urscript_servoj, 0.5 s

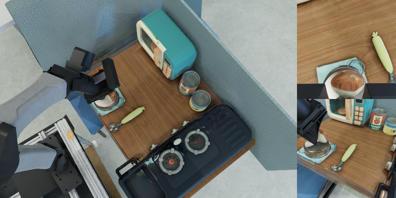R joints 31 83 45 -34 23 47, 246 107 56, 45 -18 -87, -34 -94 2, 13. Camera 226 -214 889, 17 24 -95, 81 -59 0
servoj([0.5422, 1.4465, 0.7853, -0.5870, 0.3968, 0.8200])
rq_move(210)

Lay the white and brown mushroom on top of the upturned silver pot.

servoj([0.5425, 1.4465, 0.7833, -0.5817, 0.3980, 0.8203])
rq_move(80)
